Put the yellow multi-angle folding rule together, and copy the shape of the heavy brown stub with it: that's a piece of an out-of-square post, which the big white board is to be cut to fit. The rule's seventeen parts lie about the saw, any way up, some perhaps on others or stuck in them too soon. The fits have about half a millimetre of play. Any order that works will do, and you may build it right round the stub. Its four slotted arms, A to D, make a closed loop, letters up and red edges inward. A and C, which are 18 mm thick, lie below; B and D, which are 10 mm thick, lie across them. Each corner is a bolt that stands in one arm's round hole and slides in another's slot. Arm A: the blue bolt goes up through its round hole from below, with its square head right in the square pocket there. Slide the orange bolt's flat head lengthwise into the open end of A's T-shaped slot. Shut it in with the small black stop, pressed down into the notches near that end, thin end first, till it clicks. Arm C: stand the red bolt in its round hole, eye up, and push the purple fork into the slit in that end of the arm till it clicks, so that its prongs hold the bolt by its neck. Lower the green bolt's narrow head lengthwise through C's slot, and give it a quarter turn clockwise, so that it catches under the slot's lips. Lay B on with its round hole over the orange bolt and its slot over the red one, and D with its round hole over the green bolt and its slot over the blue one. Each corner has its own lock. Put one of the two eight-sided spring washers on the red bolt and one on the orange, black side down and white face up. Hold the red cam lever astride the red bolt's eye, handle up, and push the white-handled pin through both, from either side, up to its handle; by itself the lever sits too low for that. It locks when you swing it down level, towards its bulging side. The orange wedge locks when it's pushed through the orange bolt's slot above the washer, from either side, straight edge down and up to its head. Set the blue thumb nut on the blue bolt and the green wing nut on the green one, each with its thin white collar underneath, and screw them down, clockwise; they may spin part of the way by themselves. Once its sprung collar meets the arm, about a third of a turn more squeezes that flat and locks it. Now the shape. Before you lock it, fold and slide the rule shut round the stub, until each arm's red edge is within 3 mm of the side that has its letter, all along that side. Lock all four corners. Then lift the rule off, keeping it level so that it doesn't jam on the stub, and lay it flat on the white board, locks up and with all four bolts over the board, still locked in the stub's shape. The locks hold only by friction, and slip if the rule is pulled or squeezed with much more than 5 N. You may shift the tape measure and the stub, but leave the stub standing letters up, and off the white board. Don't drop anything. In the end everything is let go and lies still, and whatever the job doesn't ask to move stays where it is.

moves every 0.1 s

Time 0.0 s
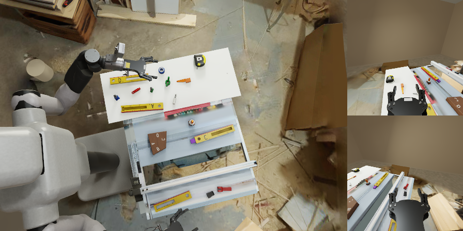C579 R517731191586525544546499411071e396761177 L482733347596527495495499400071e360758315

L483490496503511506460
L466481492506521513460
L450490497509520513464
L442507493508517511482
L439523491506515511493
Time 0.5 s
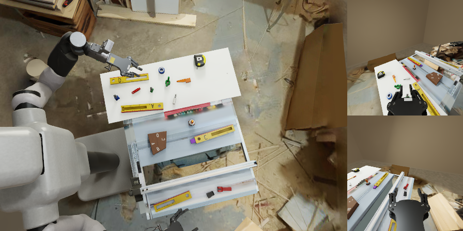C579 R517731191586525544546499411071e396761177 L461731341584544468462504407023e346747332

L441527491506514510500e439465501
L443532491505513510500e441463495
L442537490505513511500
L445540488504514511500
L448542489504514510500e459455494
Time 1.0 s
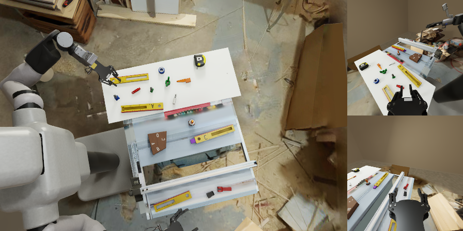C579 R517731191586525544546499411071e396761177 L434747335565559453438505421023e323732330

L457549488505517513500
L464556488507520516500
L483541489503513509500e498469524
L496526492500504504500
L499513496
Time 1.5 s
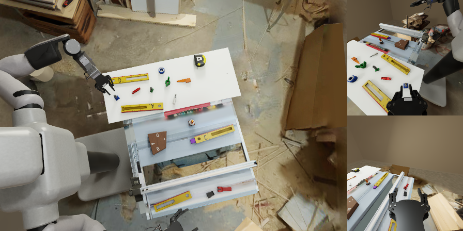C579 R517731191586525544546499411071e396761177 L423766331545571446424500436023e317717337

L499504498e499494503
Le499495502
hold
hold
hold
L503506500
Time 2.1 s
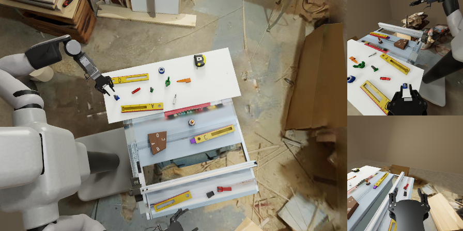C579 R517731191586525544546499411071e396761177 L423766330545571445423499436023e316715338

L505512500
L504515497e501486510
L504514496e501481512
L499511495
L499509496
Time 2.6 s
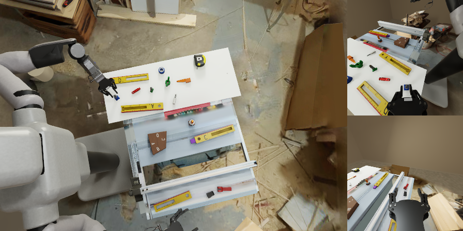C579 R517731191586525544546499411071e396761177 L425772329545571446423500436023e318711342

L501509497e501489506
L501509497e502488508
L499508497
L500508497
L501508497
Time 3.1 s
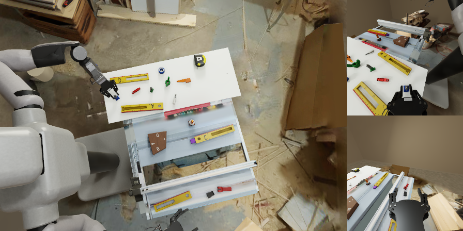C579 R517731191586525544546499411071e396761177 L426775328545571446423499436023e319708345

L501507498
L501503499
hold
hold
hold
L500501500500499499477
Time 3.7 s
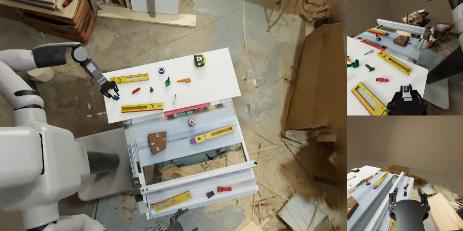C579 R517731191586525544546499411071e396761177 L426777328545571446424500436018e320709345

L500501500500499499477
L499500499500500500488
L499500499500500500488
L499500499500500500488
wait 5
L500497500
L500493500
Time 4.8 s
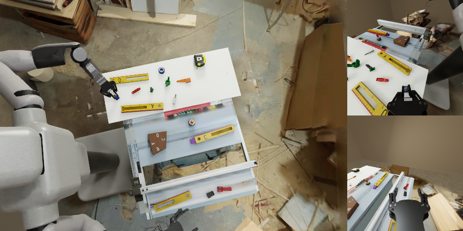C579 R517731191586525544546499411071e396761177 L426776328546571446424500435013e319709345

L501490500
L501490500
L511475486500507500490
L522461471500513500490e525489529
L536464458501515498490e540486541
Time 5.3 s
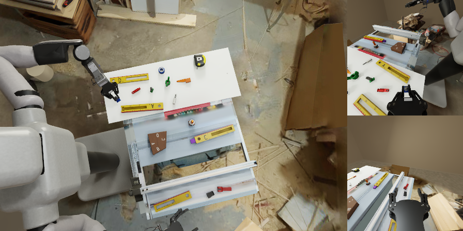C579 R517731191586525544546499411071e396761177 L432765320540570441418499443013e327705351

L539479452501513499490
L540490446500512500490
L540496445501512500490
L538506447501513501490
L537514449502514501490
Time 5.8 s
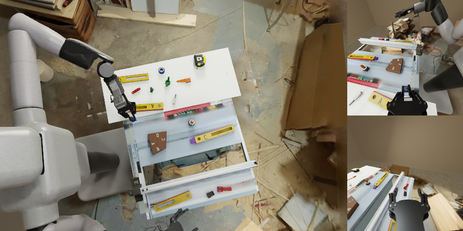C579 R517731191586525544546499411071e396761177 L454761293529568433408500460013e364687369

L529532460503515501490
L522544465502516501490
L511538482501509502490
L503524494501503501490
L500511500e500512502
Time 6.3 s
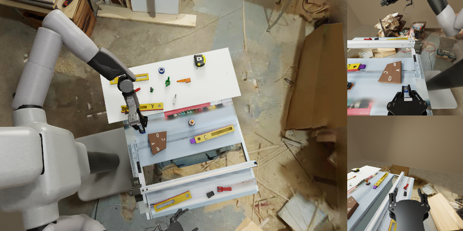C579 R517731191586525544546499411071e396761177 L461775282518570431403500475013e397678365

L501503500e497509503
hold
hold
hold
L501502501
L500505501500498501490
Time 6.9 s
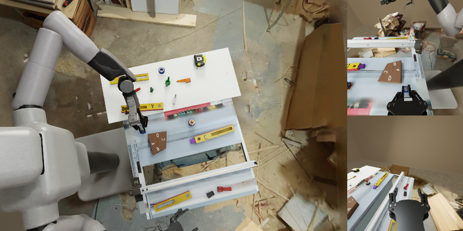C579 R517731191586525544546499411071e396761177 L461776282518570431403500475013e396681366

L500507501
L500507501
L500506500
L500504500
hold
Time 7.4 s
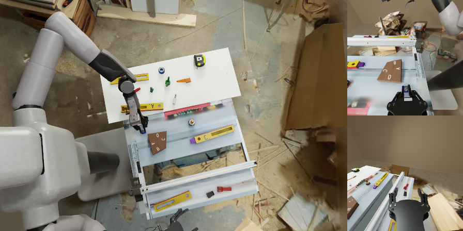C579 R517731191586525544546499411071e396761177 L461778282518570431404499474013e397682365

hold
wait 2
L500500500500500500514
L500500500500500500513
L500500500500500500510
hold
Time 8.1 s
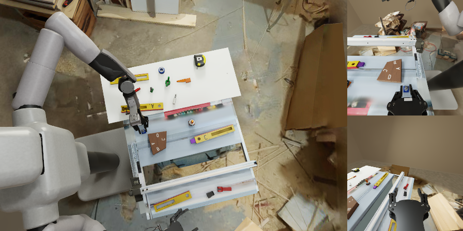C579 R517731191586525544546499411071e396761178 L461778282518570431404500474024e397682365

hold
hold
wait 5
R500491516512501500472 L499500503
R500482532525501500472 L498500506
R499488551525501502482 L497500512
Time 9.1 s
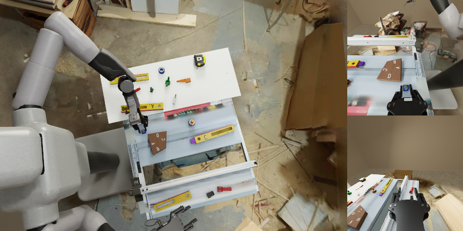C579 R517728199587517547544517412045e396762188 L461778283518570431403500474024e395682366

R499500559519501506500 L496500516
R498507565514500508500e488498537 L490488528
R499510564511500508500e486497522 L485477538
R497518564507498509500 L482470544
R497521564505498510500 L479468545
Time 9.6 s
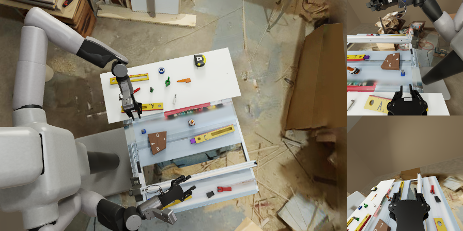C579 R518733228586519548537541417043e393761204 L453770300517571432403499475024e376683370

R497522563502498510500 L477468545
R497522563500498510500 L478469545
R498522562498499510500 L477477544
R499521562497499510500 L478484545499497498500
R499522562495498510500 L489492527
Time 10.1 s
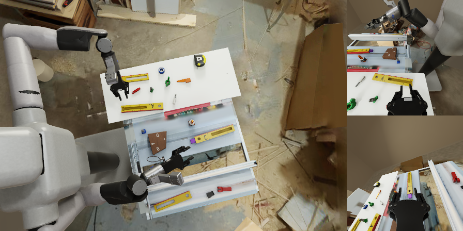C579 R518747258580537547528546416043e398760207 L440760322517571431403498474024e349697367

R500523560493499509500 L500496509e495500498
R501524559489500509500 L501498501e501493501
R501526559486500509500e549489510
R503526555481501508500
R506530549475503508500
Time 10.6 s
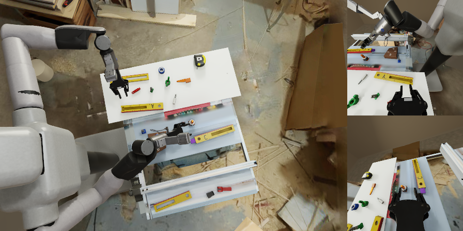C579 R518763285572562531517528405043e418755212 L440760323518570431404499473024e347697366

R507525536474505505500e567461519
R510518521472505501500
R512514508483503499500
R514509502494500497500
R507507500
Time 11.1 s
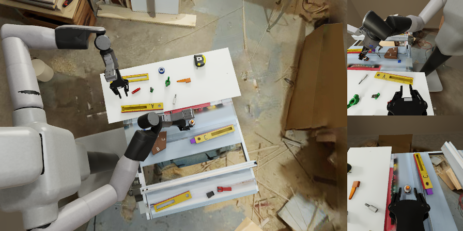C579 R521773294570571509512501401043e439741218 L440760323518570431404499473024e347697366

R503503498e506496498 Le502495501
R502499500e506496498 Le502495501
R502498499
hold
hold
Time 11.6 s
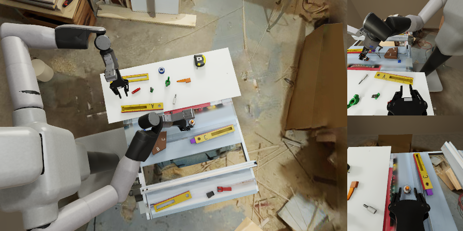C579 R522774294570571509512500401043e440740217 L440760323519570431404499473024e348695366

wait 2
R501503500
R501506501
R503510501
R504511500
R504510500e508494499
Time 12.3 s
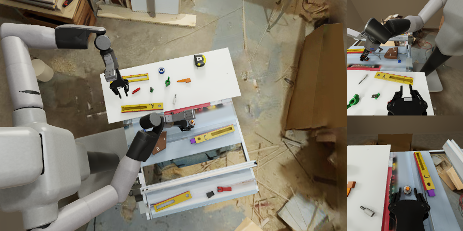C579 R522778294570571509512501401043e440740217 L440760323519570431404499473024e348695366

R503507500e509493498
R505504499
R503503500
R502504500
R502505501
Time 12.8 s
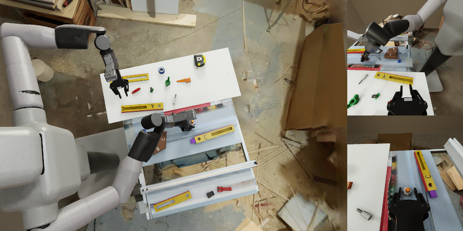C579 R524780294570571509512500401043e442739216 L440760323519570431404499473024e348695366

R503506501e507493500
R502503501e508492499
R503499498
hold
hold
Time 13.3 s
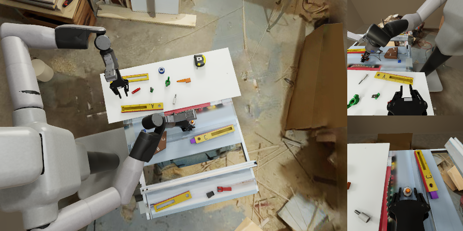C579 R524781294570571509512500401043e444737215 L440760323519570431404499473024e348695366

hold
hold
R500500500500501501460
R500500500500501501460
R500499501500500500468
R500500501500500500468
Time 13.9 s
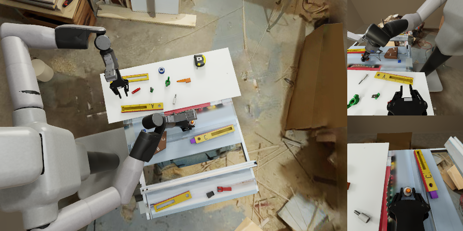C579 R524781294570571508511500401033e444737216 L440760323519570431404499473024e348695366

R500500501500500500468
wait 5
R500495500
R500491500
R500486501
R501484500
R501483500
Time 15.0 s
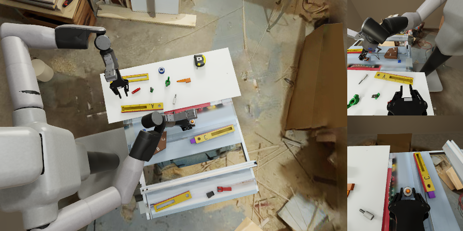C579 R524776294570571508511500401033e445736216 L440760323519570431404499473024e348695366

R500483500e509491496
R500483500e511490496
R503480499
R502481499
R501483499
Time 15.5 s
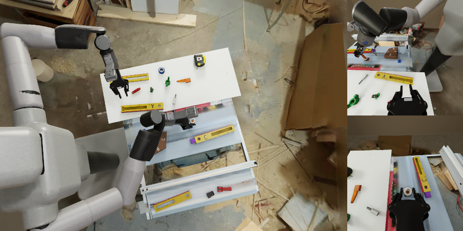C579 R524768294570571508511500401033e448732215 L440760323519570431404499473024e348695366

R501490499
R500496500
hold
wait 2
R500493500
R500485499
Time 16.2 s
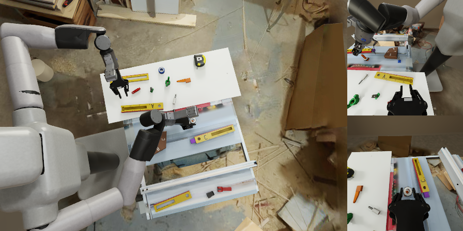C579 R525763294571570507511499401033e449732214 L440760323519570431404499473024e348695366

R490475502500486500490
R474478507501472503490
R463485503501468500490e510509451
R451496502500469499490e509506448
R441513503499470499490
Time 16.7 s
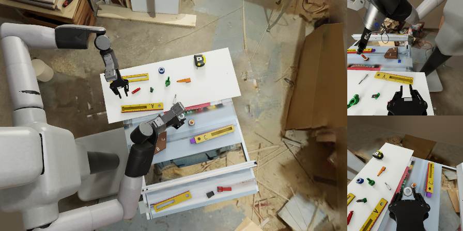C579 R510755298560571538553501415033e449737202 L440760323519570431404499473024e348695366

R440521503499471500490
R442533503499470500490
R446539503499469500490e508488456
R460547498498470500490e514478461
R476545497498471499490
